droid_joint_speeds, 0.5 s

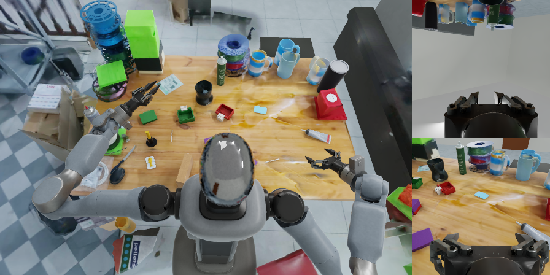R joints -129 52 107 123 50 -34 -51, 293 -446 218, 74 32 -60, 38 -92 -2, 103. L joints 153 0 -112 -101 82 17 -37, 548 287 388, 70 -70 15, 71 70 -9, 30. Camera -190 39 1229, 48 2 -88, 2 -100 -1

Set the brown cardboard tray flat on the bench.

[0.00, 0.00, 0.00, 0.00, 0.00, 0.00, 0.00, 0.00, 0.08, 0.20, 0.10, 0.12, 0.56, 0.02, -0.49, 0.72]
